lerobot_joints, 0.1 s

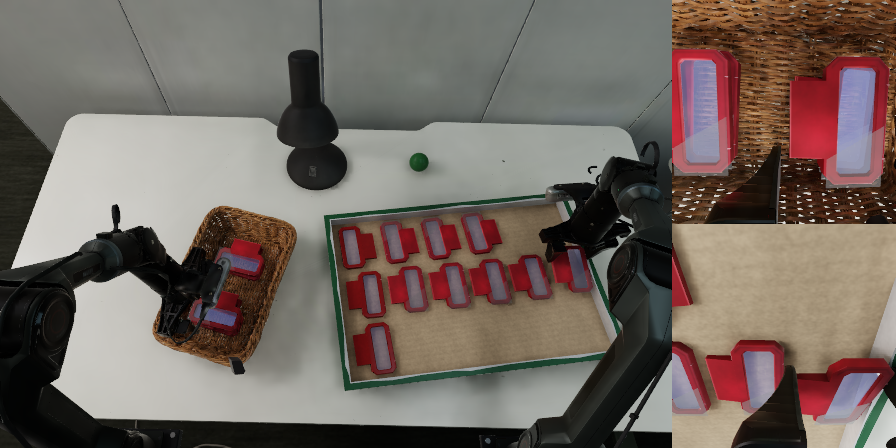R joints -20 127 -95 -4 69 -26, 374 -469 66, -17 -1 -99, 9 -100 -1, 70. L joints -2 103 -45 -21 41 115, 254 248 58, -8 -23 -97, -98 22 3, 89. Camera 0 0 889, 46 0 -89, 2 -100 1
{"right_j1.pos": -20.2, "right_j2.pos": 127.2, "right_j3.pos": -94.7, "right_j4.pos": -4.4, "right_j5.pos": 68.5, "right_j6.pos": -25.9, "right_grip.pos": 69, "left_j1.pos": -1.8, "left_j2.pos": 103.5, "left_j3.pos": -45.0, "left_j4.pos": -20.8, "left_j5.pos": 41.2, "left_j6.pos": 115.4, "left_grip.pos": 88}

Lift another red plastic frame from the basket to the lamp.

{"right_j1.pos": -19.7, "right_j2.pos": 129.9, "right_j3.pos": -94.6, "right_j4.pos": -4.2, "right_j5.pos": 66.4, "right_j6.pos": -27.0, "right_grip.pos": 59, "left_j1.pos": -2.1, "left_j2.pos": 103.6, "left_j3.pos": -45.2, "left_j4.pos": -20.2, "left_j5.pos": 40.4, "left_j6.pos": 114.8, "left_grip.pos": 61}
